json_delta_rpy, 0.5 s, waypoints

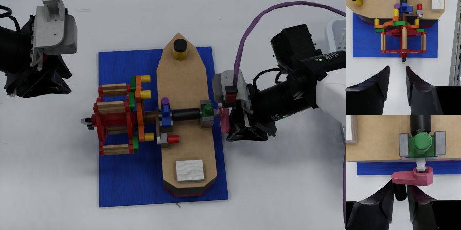R 284 -106 78, -14 76 -64, 99 9 -12, 19. L 300 168 252, 7 -76 -65, -100 -9 0, 24. Camera 4 4 860, 37 0 -93, 2 -100 1

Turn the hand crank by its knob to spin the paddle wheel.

{"right": {"position": {"x": 51.2, "y": 8.6, "z": 5.5}, "rotation": {"roll": 1.0, "pitch": -14.4, "yaw": -0.1}, "grip": 0.19}, "left": {"position": {"x": -0.2, "y": -0.1, "z": 0.1}, "rotation": {"roll": 0.0, "pitch": 0.1, "yaw": 0.0}}}
